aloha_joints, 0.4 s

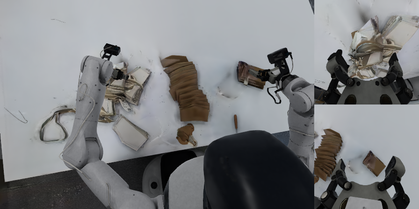R joints -78 -51 112 -124 -38 -5 77, 461 -354 217, 79 20 -57, 26 -97 1, 121. L joints 17 -52 -35 -66 24 -7 -81, 570 294 99, 24 -11 -97, -44 -90 0, 121. Camera 199 152 1072, 19 -3 -98, -17 -99 0
[0.296, -0.899, -0.617, -1.154, 0.413, -0.121, -1.421, 1.00, -1.361, -0.888, 1.950, -2.170, -0.663, -0.080, 1.348, 1.00]

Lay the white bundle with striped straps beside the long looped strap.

[0.297, -0.905, -0.498, -1.101, 0.377, -0.125, -1.309, 1.00, -1.361, -0.888, 1.950, -2.170, -0.663, -0.080, 1.348, 1.00]
